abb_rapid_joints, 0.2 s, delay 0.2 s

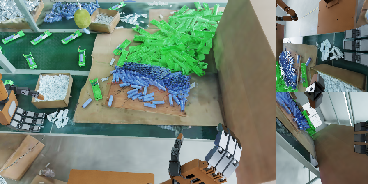R joints 99 -82 -140 -58 -115 128 151, 327 -425 158, 94 3 -34, -3 100 0, 114, tips -129 -30 147, -226 -162 111, -204 -195 108, -176 -221 96. L joints -37 92 -104 92 -141 -51 46, 489 324 99, 21 -95 -25, -73 2 -69, 92, tips -135 46 138, -183 150 123, -156 178 121, -131 204 111. Camera 65 -226 884, 56 5 -83, 5 -100 -3
T_ROB_R: MoveAbsJ [99.3,-81.6,-140.2,-57.6,-114.9,128.5,151.2], vmax, fine, tool0;
T_ROB_R: g_MoveTo 114.0;
T_ROB_R: Set_thumb [-129.1,-30.1,147.2];
T_ROB_R: Set_index [-226.4,-162.4,111.1];
T_ROB_R: Set_middle [-204.0,-195.0,107.6];
T_ROB_R: Set_ring [-175.6,-220.6,95.6];
T_ROB_L: MoveAbsJ [-37.4,92.2,-104.2,91.5,-141.4,-50.9,46.1], vmax, fine, tool0;
T_ROB_L: g_MoveTo 92.2;
T_ROB_L: Set_thumb [-134.6,46.1,138.2];
T_ROB_L: Set_index [-183.0,150.5,122.5];
T_ROB_L: Set_middle [-156.4,177.7,120.9];
T_ROB_L: Set_ring [-130.7,204.0,110.6];

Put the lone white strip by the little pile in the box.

T_ROB_R: MoveAbsJ [99.2,-81.4,-140.2,-57.6,-114.7,128.5,151.5], vmax, fine, tool0;
T_ROB_R: Set_thumb [-129.1,-29.7,147.4];
T_ROB_R: Set_middle [-203.6,-194.8,107.9];
T_ROB_R: Set_ring [-175.0,-220.2,96.1];
T_ROB_L: MoveAbsJ [-39.2,91.7,-104.4,92.4,-141.9,-51.8,46.9], vmax, fine, tool0;
T_ROB_L: g_MoveTo 77.4;
T_ROB_L: Set_thumb [-135.0,50.2,135.5];
T_ROB_L: Set_index [-170.3,139.9,127.8];
T_ROB_L: Set_middle [-144.0,166.7,126.7];
T_ROB_L: Set_ring [-119.2,192.8,115.2];
